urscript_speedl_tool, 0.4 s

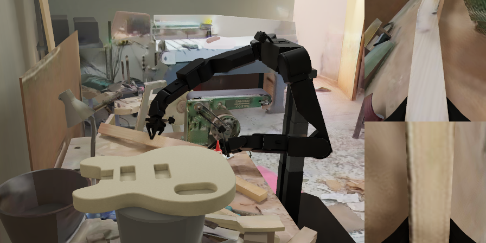R -142 740 1786, -11 77 -63, -47 -60 -65, 28. L 116 744 1628, -94 32 12, 30 60 75, 30. Camera 803, 0 34 94, 100 0 0

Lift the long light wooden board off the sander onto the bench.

speedl(in_tool([-0.002, -0.009, 0.013, 0.00, 0.02, 0.00]), a=5) # right
rq_move(84) # right
speedl(in_tool([-0.009, 0.009, 0.006, 0.01, -0.02, 0.00]), a=5) # left
rq_move(255) # left
